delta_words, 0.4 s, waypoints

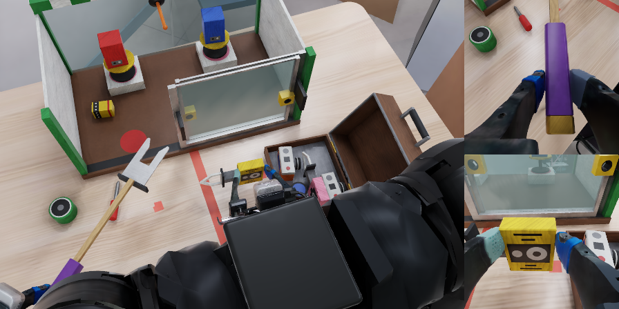R 36 707 351, -24 9 97, 97 1 24, 48. L -266 658 122, 39 53 76, 89 1 -46, 20. Camera 787, 0 88 48, 100 0 0

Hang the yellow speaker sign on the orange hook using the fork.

R right 1 down 7 near 3 tipaway 1 close 12 L right 0 tipaway 0 close 13
